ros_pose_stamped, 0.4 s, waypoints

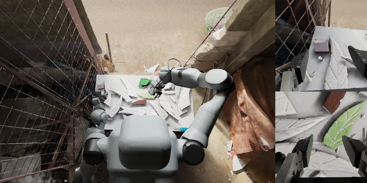R 399 -80 93, -14 20 -97, 81 59 0, 49. L 406 317 157, 75 18 -63, 24 -97 0, 63. Camera 6 13 1389, 31 2 -95, 3 -100 -1
right_pose: {position: {x: 0.3994, y: -0.0797, z: 0.0932}, orientation: {x: -0.451, y: -0.884, z: -0.057, w: 0.109}}
right_gripper: {position: 0.0493}
left_pose: {position: {x: 0.4056, y: 0.3174, z: 0.1572}, orientation: {x: -0.896, y: -0.111, z: -0.427, w: 0.050}}
left_gripper: {position: 0.0629}

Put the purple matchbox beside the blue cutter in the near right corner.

right_pose: {position: {x: 0.4559, y: -0.2227, z: 0.1217}, orientation: {x: -0.590, y: -0.798, z: -0.072, w: 0.102}}
right_gripper: {position: 0.0498}
left_pose: {position: {x: 0.4885, y: 0.3328, z: 0.0691}, orientation: {x: -0.892, y: -0.195, z: -0.398, w: 0.092}}
left_gripper: {position: 0.0614}
